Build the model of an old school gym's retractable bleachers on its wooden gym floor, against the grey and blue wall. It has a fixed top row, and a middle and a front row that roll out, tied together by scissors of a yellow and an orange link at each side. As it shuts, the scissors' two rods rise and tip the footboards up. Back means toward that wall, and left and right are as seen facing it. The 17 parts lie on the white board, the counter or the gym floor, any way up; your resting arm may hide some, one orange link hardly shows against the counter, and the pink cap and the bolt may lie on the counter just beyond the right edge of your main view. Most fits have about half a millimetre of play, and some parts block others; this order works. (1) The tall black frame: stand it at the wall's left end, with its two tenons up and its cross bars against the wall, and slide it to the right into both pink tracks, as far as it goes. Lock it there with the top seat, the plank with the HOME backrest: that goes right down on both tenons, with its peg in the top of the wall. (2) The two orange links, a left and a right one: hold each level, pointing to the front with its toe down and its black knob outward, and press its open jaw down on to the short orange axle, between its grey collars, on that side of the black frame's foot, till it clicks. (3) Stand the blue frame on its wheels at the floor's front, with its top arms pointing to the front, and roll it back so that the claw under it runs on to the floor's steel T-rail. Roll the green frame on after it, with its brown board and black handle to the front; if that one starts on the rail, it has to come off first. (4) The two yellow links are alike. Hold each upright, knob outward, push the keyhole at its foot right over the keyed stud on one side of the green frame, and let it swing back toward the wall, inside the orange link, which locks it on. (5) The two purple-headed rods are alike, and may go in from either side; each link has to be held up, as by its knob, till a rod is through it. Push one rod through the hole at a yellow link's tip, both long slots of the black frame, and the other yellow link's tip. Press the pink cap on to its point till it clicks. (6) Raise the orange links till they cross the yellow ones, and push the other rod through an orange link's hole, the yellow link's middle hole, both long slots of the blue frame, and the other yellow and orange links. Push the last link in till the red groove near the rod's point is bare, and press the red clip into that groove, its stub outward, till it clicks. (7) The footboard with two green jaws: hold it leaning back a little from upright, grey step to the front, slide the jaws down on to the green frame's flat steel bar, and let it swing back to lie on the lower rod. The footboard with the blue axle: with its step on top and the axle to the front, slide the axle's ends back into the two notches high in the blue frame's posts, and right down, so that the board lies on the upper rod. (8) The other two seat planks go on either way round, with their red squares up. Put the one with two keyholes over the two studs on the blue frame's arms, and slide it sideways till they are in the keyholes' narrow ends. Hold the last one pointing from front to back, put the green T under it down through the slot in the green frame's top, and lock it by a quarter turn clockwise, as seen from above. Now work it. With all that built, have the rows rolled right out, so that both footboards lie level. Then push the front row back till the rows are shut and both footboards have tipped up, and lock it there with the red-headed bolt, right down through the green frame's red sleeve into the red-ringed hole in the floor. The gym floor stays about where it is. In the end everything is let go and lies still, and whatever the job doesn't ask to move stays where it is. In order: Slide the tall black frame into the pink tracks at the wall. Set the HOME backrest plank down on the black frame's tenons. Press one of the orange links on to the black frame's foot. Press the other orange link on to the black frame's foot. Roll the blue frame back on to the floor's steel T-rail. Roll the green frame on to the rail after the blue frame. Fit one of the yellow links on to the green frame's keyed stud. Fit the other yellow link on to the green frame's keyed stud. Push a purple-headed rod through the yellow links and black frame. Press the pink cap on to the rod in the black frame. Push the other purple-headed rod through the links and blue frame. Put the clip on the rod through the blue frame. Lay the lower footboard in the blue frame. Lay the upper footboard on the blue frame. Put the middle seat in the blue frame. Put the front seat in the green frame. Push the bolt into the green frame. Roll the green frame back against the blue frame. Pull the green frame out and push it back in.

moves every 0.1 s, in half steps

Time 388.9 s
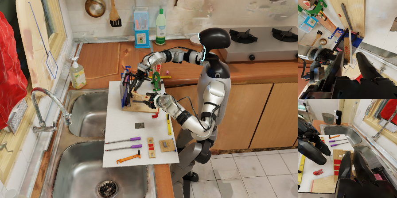C539 R481686498458537417409483539006e541673559 L497694491445543571455556431028e552684427

R501486496
R502484494
R502484494
R504484495
R504486495
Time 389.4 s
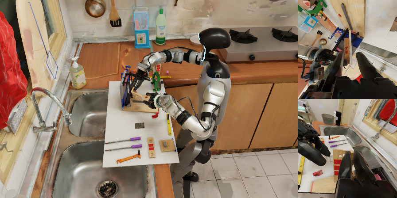C539 R481685497457536417410483539006e541673559 L497694491445543571455556431028e552684427

R504492495
R500496500
hold
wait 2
L490506510
L481512518503500500500
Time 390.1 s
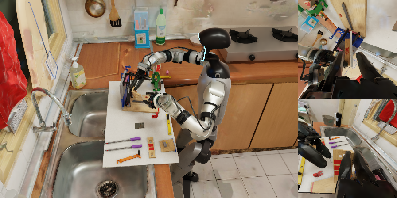C539 R481684497458535416409482539006e541673559 L497693492445543572454556432028e552684427

L476518519
L478520516
L482514514
L488510506
L489510504
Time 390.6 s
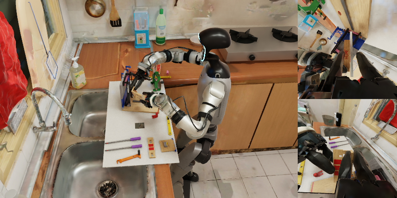C539 R481684497457535417409482539006e541673559 L493696496445542572454557432028e547687431

L490508507
L489508512
L488508509
L490508507
L492504504
